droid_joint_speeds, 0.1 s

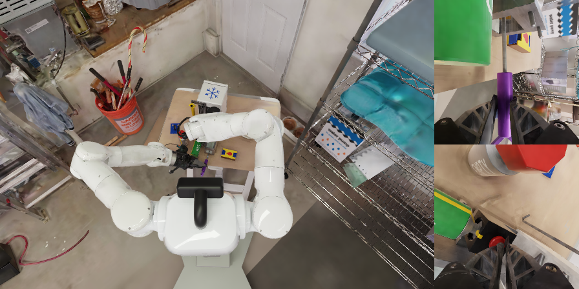R joints 13 -89 -38 -84 50 44 20, 493 55 75, 44 4 -90, 83 36 43, 0. L joints 4 -39 48 -99 -136 22 -25, 316 28 38, -3 -88 -47, -8 -47 88, 16. Camera -152 -43 1199, 45 0 -89, 2 -100 0

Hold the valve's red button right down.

[0.00, 0.00, 0.00, 0.00, 0.00, 0.00, 0.00, 1.00, -0.05, 0.22, 0.10, -0.30, 0.13, -0.11, 0.07, 1.00]
